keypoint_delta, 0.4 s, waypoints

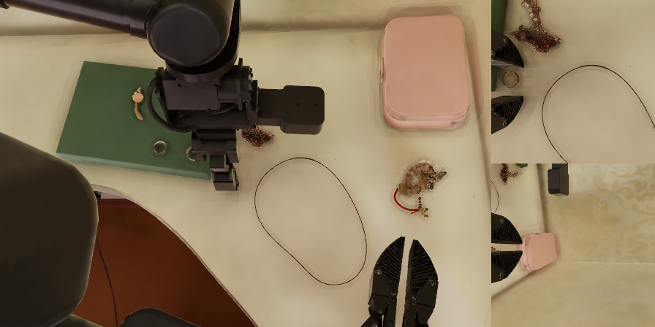R 104 670 163, 21 28 94, 97 3 -23, 8. L -99 850 335, 0 100 -1, -4 -1 -100, 35. Camera 870, -8 93 37, 100 9 0

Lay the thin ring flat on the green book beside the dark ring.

R500500500504500499496500501 L499508502498500496499500505
